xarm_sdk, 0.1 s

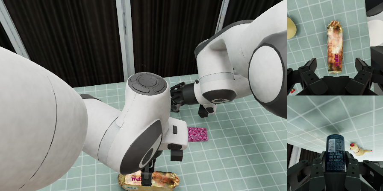R 630 -51 68, 28 77 -57, -94 33 -1, 38. L 333 5 132, 0 0 -100, -100 8 0, 80. Camera 36 5 755, 67 2 -74, 0 -100 -2
right.set_servo_cartesian([629.7, -51.4, 67.7, -179.0, 55.2, -108.5])
right.set_gripper_position(378)
left.set_servo_cartesian([333.3, 5.4, 132.3, -179.8, 0.1, -94.8])
left.set_gripper_position(803)

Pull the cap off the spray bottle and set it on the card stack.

right.set_servo_cartesian([628.6, -51.3, 76.2, -179.3, 55.1, -108.5])
right.set_gripper_position(147)
left.set_servo_cartesian([333.4, 5.3, 132.3, -179.7, 0.2, -94.8])
left.set_gripper_position(802)
